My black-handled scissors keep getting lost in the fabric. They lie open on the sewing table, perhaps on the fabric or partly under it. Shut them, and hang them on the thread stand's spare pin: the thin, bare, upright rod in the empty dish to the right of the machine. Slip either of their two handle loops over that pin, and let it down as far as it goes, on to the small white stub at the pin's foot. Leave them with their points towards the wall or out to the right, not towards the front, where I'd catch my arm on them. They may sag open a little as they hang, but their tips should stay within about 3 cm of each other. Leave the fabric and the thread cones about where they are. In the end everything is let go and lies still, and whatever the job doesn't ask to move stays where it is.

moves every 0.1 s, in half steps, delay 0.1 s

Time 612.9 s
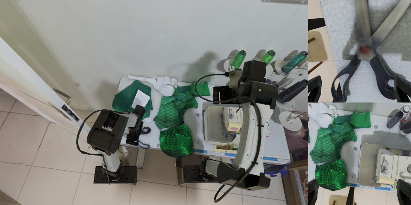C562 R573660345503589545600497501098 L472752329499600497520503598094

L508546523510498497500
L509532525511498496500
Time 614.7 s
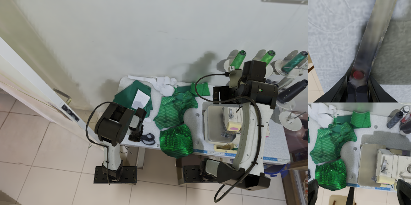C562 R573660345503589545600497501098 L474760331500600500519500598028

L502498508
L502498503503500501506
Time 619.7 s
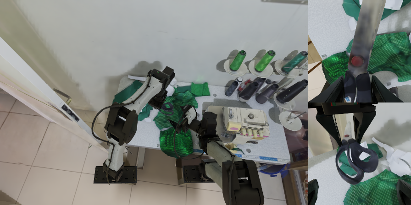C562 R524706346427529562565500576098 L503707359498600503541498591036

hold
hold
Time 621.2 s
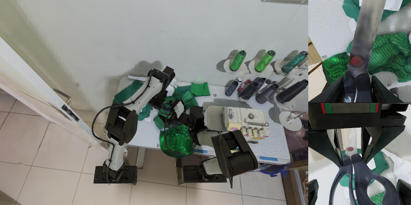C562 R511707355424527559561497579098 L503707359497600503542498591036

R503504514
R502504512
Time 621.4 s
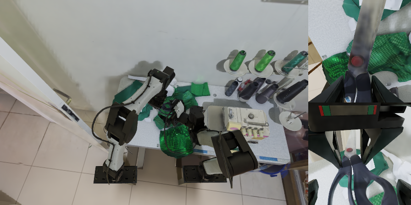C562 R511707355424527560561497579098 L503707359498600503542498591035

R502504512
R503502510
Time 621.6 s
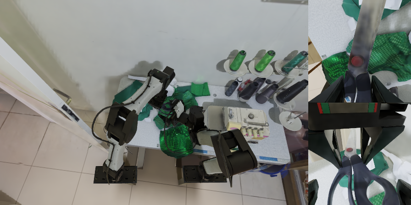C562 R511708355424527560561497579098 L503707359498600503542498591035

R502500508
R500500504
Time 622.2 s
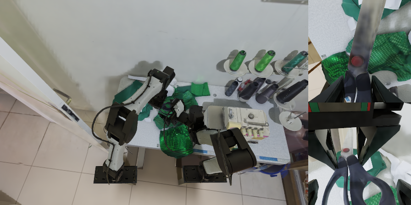C562 R512708357426527561563496578098 L504707359498600503542498591035

R499500498500500500460
R499500498499500498460
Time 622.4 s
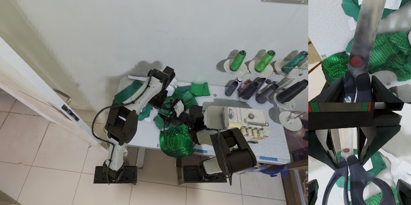C562 R511708357426527561563496578089 L504707359498600503542498591035

R499500498497500499478
R499500498498498501484
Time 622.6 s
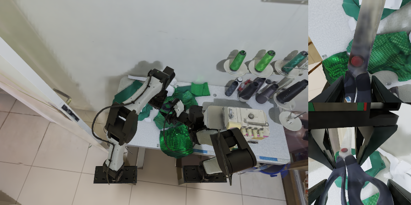C562 R512708357426527562563496577074 L503707358498600503542498591035

R499500498498498501484
R499500498498500501484
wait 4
L501500502502500499517
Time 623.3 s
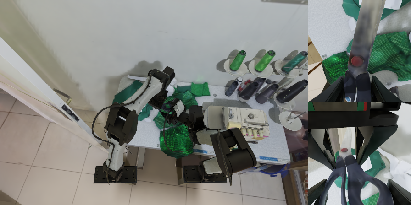C562 R512708357426527562563496577074 L503707358498600503542498591035

L501500502502500499517
L500500500502500499514
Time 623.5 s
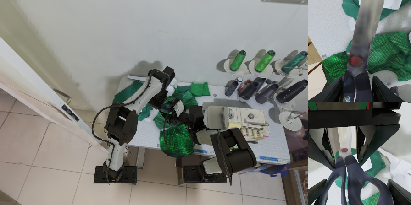C562 R512708357426528562563497577074 L504707359499600504542497591045

R501494502 L495500496
R501492502 L494500494
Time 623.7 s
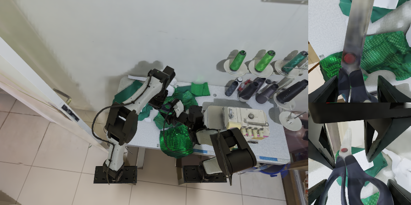C562 R511709356426529561563498577074 L504707360499600505542496591051

R501492502 L493500492
R501492502 L485468494497500502517
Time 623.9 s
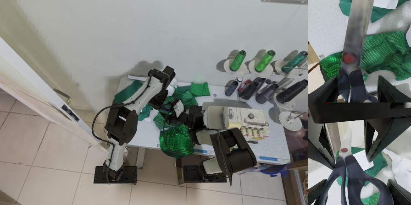C562 R511709356426529561563498577074 L504707360499600505542496591052

R501492502 L477434496497500502517
R516488500503508498490 L449418469497500499525
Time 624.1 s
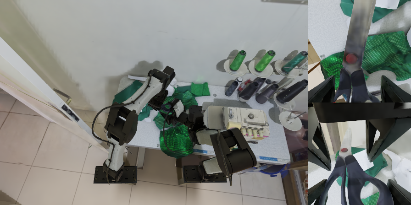C562 R511709356426528561563498577074 L504705359499600504542497591064

R532486496503516496490 L420424442496502500516
R574478489496540493490 L396444416492502502519
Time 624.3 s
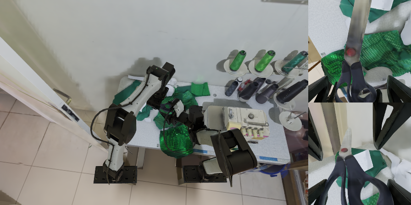C562 R512706356426527562564497577074 L502700358500600505542495591080

R608486481485560490490 L401448416494502501511
R640496477473578488490 L428462437497504499510
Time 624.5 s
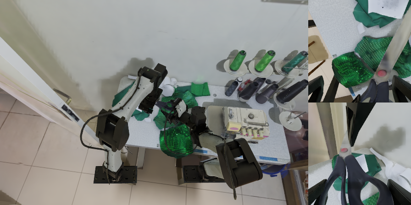C562 R516700355431524568569493572074 L493695352499600503541497591091

R654510476464586488490 L451478454496506500500
R664532473453592489490 L475490475496506500500
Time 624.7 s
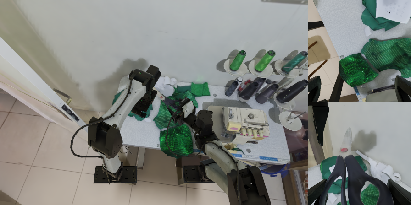C562 R525692354444521580581492558074 L488692347500600504540497591097

R667542471448594492490 L485496485496504500500
R669532470450596496490 L489496492
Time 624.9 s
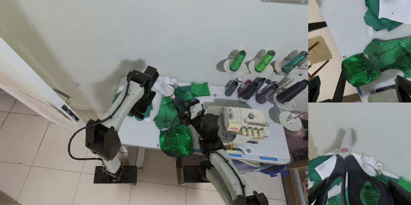C562 R537690352462526589591494540074 L487692346500600503541498591098

R671522467456596499490 L489496492
R670518460463596503490 L489496492
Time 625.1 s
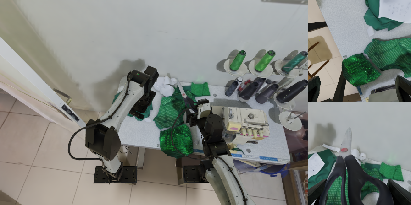C562 R549689350483533593598497519074 L487692346500600503541498591098

R669514454468596504490 L489496492
R664510450475596505490 L492496493
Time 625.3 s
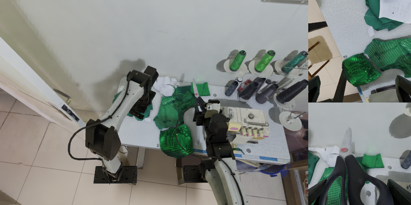C562 R561688348504539592600498496074 L486692346500600502542498591098

R663502448481596503490 L494494494
R661502445488594502490 L498494497
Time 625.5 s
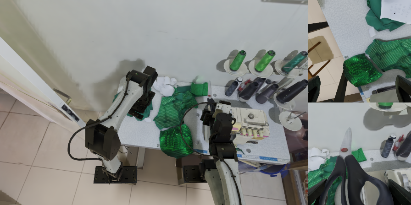C562 R573687345525543587596499473074 L486692345500600501542499591098

R660502443492594502490
R669504445496592500490
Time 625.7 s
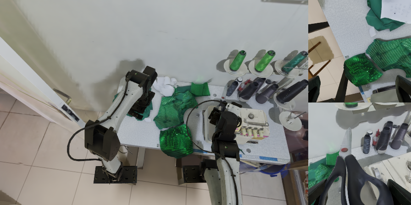C562 R586687341544545578587500451074 L485691345500600501542499591098

R673498450501590497490
R682494465505580493490
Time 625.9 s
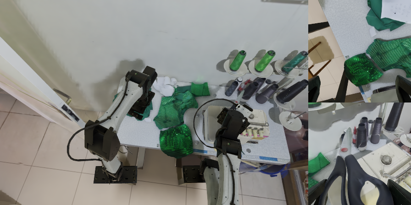C562 R599689336560548564573499432074 L485691345500600501542499591098

R685484482511570487490
R686476505515554482490
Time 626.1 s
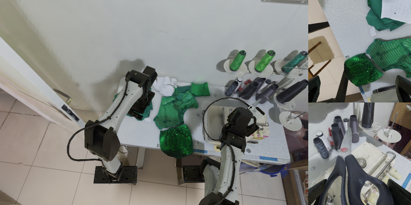C562 R613691333572550548557497418074 L485691345500600501542499591098

R686470522517540477490
R685464537518526474490
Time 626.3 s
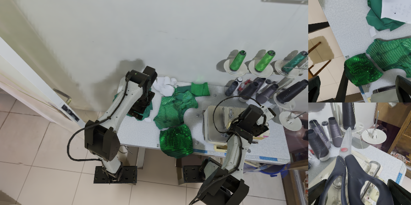C562 R627694332579550535543496410074 L485691345500600501542499591098

R684464551517514472490
R681470558516506471490
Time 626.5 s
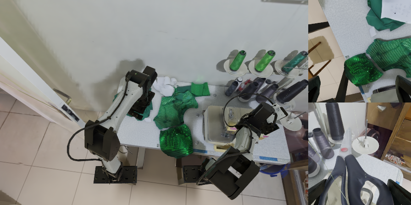C562 R642694334583546530535497406074 L485691345500600501542499591098

R677476560512502473490
R674486559508500477490
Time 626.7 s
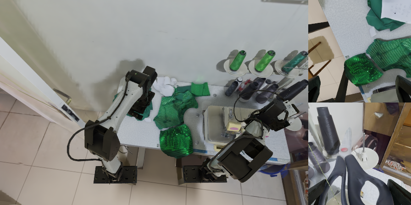C562 R656694339586542528532499405074 L485691345500600501542499591098

R673494560505500481490
R649504554501498490490
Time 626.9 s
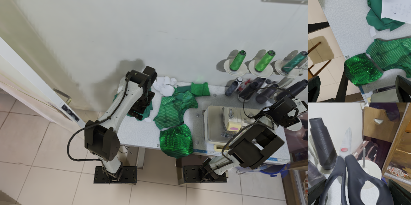C562 R671694344588537528531500405074 L485691345500600501542499591098

R626520547497498499490
R587526529494498506490
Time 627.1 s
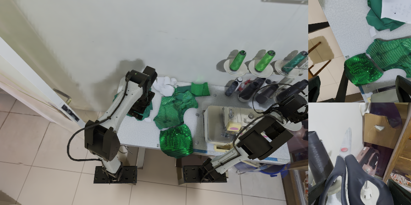C562 R683693349590534529530501405074 L485691345500600501542499591098

R558534518491498509490
R528542505490498510490
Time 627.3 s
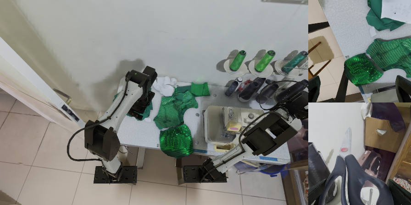C562 R691692352590533530531502405074 L485691345500600501542499591098

R514544497489500509490
R508542493490500508490
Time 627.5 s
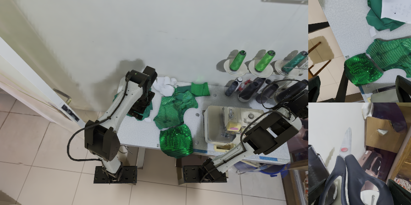C562 R692692353589534530532502405074 L485691345500600501542499591098

R510538492492500507490
R510536492491500505490
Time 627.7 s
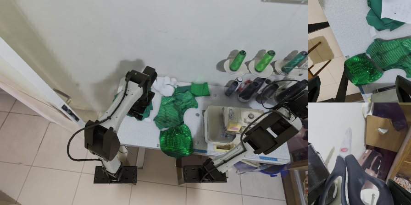C562 R692693353589535530532501405074 L485691345500600501542499591098

R510534492491502505490
R508530493493502504490
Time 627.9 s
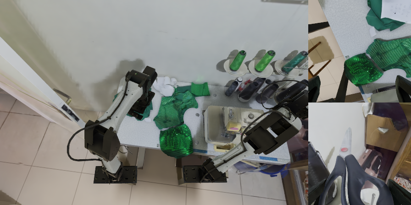C562 R692695353588536530532501405074 L485691345500600501542499591098

R504516495
R503500496
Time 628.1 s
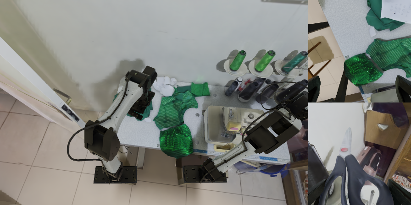C562 R693698353588538529532499405074 L485691345500600501542499591098

R503492498
R503492498
